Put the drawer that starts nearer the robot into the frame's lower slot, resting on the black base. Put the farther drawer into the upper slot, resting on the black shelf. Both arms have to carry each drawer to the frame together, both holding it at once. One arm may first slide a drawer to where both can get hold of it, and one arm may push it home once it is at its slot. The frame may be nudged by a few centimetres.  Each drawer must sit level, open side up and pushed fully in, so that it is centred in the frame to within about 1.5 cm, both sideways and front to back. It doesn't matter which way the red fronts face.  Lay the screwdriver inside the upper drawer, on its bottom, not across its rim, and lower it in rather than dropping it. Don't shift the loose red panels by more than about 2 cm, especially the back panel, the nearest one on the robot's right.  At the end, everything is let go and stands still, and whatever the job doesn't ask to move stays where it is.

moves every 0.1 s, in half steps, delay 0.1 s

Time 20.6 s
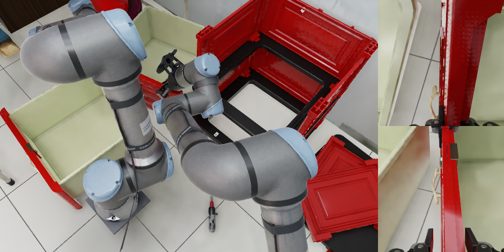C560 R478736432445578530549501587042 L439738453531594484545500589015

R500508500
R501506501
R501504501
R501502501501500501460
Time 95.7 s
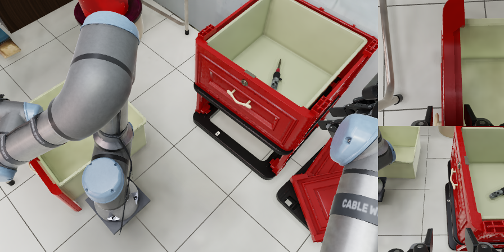C560 R581638337458578547571496570042 L354736373483597517573501569042

L501510501
L501510501
L501510501
L501510501
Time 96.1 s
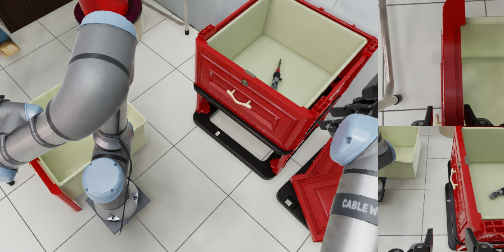C560 R581638337458578547571496570042 L354737373483597517573501569042

L501510501
L500510500
L500510500
L500510500
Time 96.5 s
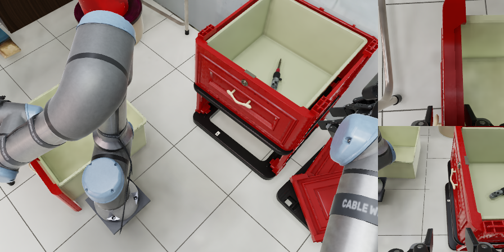C560 R581638337458578547571496570042 L354738373483597517573501569042

L501508501
L501506501
L501504501
hold
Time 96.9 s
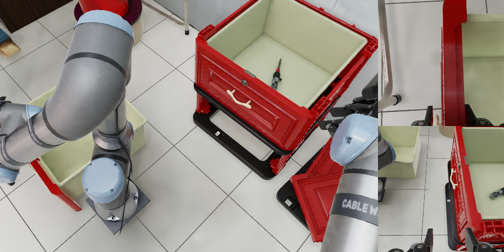C560 R581638337458578547571496570042 L354739373483597517573501569042

hold
L501502501501500499460
L501502501501500499460
L499502501503500500460
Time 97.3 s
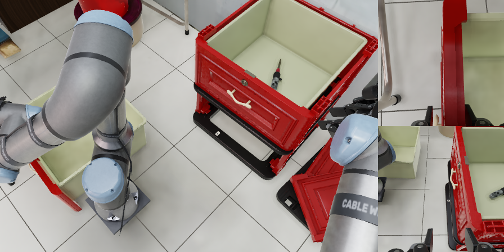C560 R581638337458578547571496570042 L354739373483597517573500569042

L500502500
L500500500500500500473
L500500500500500500486
L500500500500500500486
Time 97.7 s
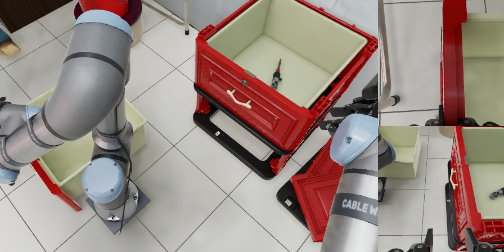C560 R581638337458578547571496570042 L354739373484597518573500569015

L500500500500500500486
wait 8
L500496500
L500492500
R494506506500496500500 L507492510497496500490
R489512508500492500500 L514494517497490500490
R481518512500488503500 L518494527499486501490
R479522515500484503500 L522494534499482501490
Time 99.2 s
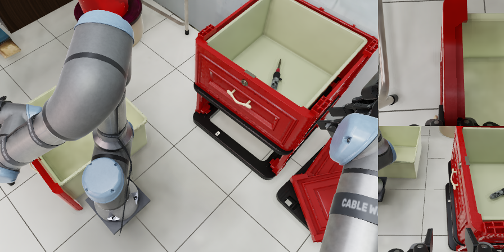C560 R581639338458578546570496571042 L355739374484597517572499570015

R476526515500484503500 L523494536499482501490
R476526515499482501500 L528496537499482501490
R474526517499482501500 L529496536499484501490
R474526517497482503500 L532496536500484503490
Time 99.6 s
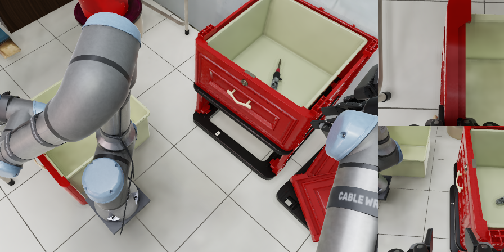C560 R578641339454578543565496576042 L358739378483597516567500575015

R474526517497482503500 L532496536500486503490
R474526517497484503500 L532496536500486503490
R474524517500484503500 L532496536499486501490
R479520515500486503500 L526496530500488500490
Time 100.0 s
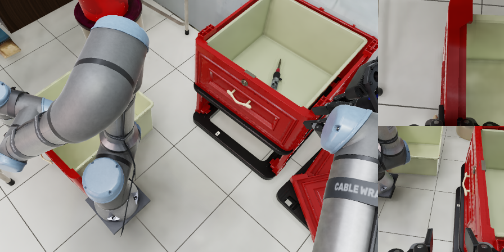C560 R575645341450578539560498580042 L362739383481597515562500579015

R480520514500486503500 L528496529500488500490
R479522512499486501500 L531496526500488500490
R477524514499484501500 L533496526500486503490
R476524515499484501500 L536496526500486503490
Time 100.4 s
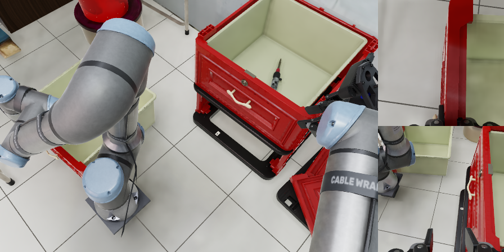C560 R572647343448577536555498584042 L365739386481597514558500582015

R474524517499484501500 L538496528500486503490
R474524517497484503500 L538496528500486503490
R480518514499486501500 L531496523499488501490
R480518514499486501500 L534496520499488501490
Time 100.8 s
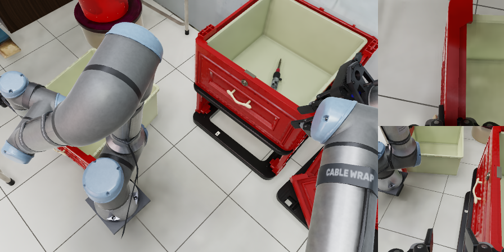C560 R569650345445577532549499587042 L370739389480597513553500585015

R480518514499488501500 L534496518499488501490
R477520514499486501500 L538496516500488500490
R477520514499486501500 L542496515500488500490
R477522514499486501500 L545496515500486500490
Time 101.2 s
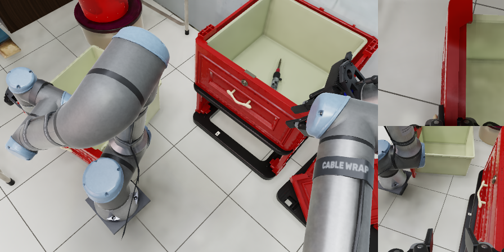C560 R567652346443577528544500590042 L374739392480597511549500587015

R476522515499486501500 L545496515501486501490
R477520514499486501500 L545496515500486503490
R477520514499486501500 L544498511500488503490
R477520514499486501500 L545498506500488503490
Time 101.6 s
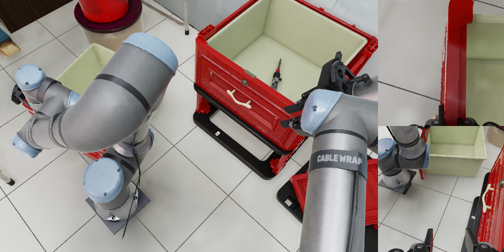C560 R564655348441577524539501592042 L380739394479597510544500590015

R477520514499488501500 L545496504499488501490
R477520514499488501500 L547496502500488500490
R477520514499488501500 L548496501500488500490
R477520514499488501500 L548496501500488500490
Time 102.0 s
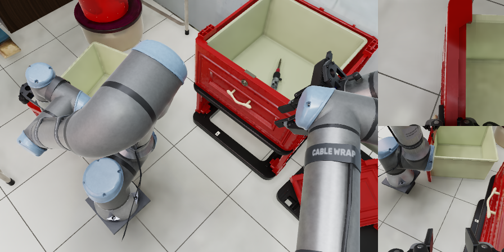C560 R562657350439577521534502594042 L385739394478597509539500592015

R477520514499488501500 L548496501500488503490
R479520512499488501500 L547498499500490503490
R477520511499488501500 L547498497500490503490
R477520511499488501500 L547498494500490500490
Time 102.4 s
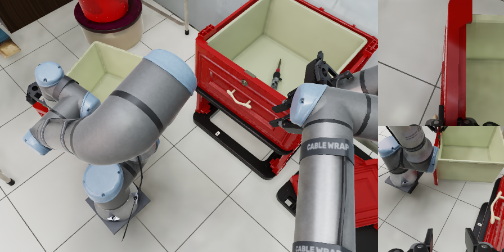C560 R559660351438576517529502596042 L391739394478597508535500594015

R476520512499488501500 L548496492500490500490
R476520512497488500500 L547496491500490500490
R476520512497488500500 L547496491500490500490
R476520512497488500500 L547496491500490503490
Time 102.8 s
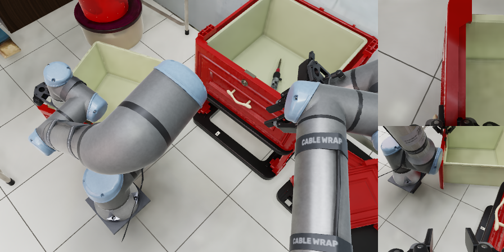C560 R556662352437576514525503597042 L397739393478597507531500595015

R476522512499488501500 L547498491500490503490
R476522512500488500500 L545498489500490503490
R476522512500488500500 L547498488499488501490
R474522514500490500500 L545498487500488500490
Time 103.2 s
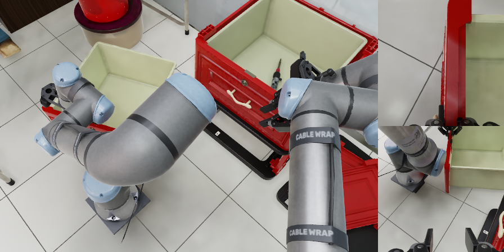C560 R553665354436576510520504598042 L403739392477597506527500596015

R471524514499490501500 L547496485500488500490
R471526514497490500500 L546496484500488500490
R471526514497488500500 L546496484501490501490
R470528512497488500500 L546496484500490503490
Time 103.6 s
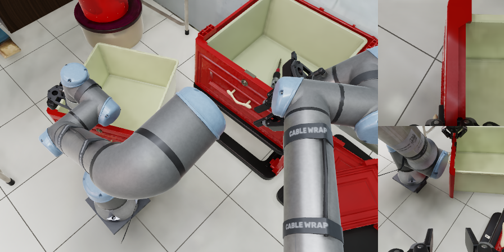C560 R550668355436576507515504599042 L409739391477597505522500598015

R470526512499488499500 L546498484500490503490
R473526512500488500500 L546498484500490503490
R470526512500490500500 L544498482500490500490
R469528514500490500500 L544498482500488500490
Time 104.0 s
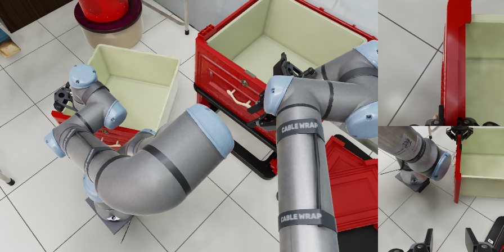C560 R547671357435576503511505599042 L414739389477597504518500598015

R467532512500490500500 L543498481500488500490
R464534512497488500500 L543498481500488500490
R464534512497488500500 L543496481500488503490
R464534512497488500500 L543496481500490503490
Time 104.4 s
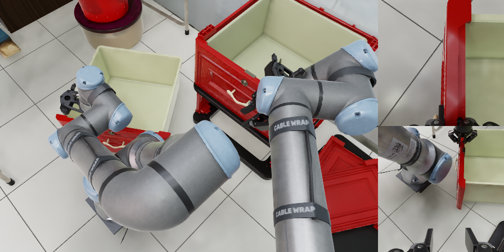C560 R543674358435576500506505600042 L420739386477597503513500599015

R464534512499488499500 L543496481500490503490
R469530511500490500500 L537496484501490501490
R467530509500492500500 L534498484501490501490
R467532509500492500500 L531498484500492500490
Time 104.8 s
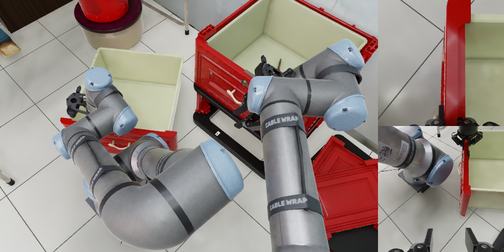C560 R539678360435576496502506600042 L425739384477597502509500600015

R466532508500494500500 L531498484500492500490
R464534509500494500500 L531498484500492500490
R464534509500494500500 L531498484500492503490
R464534509500492500500 L530498482500492503490
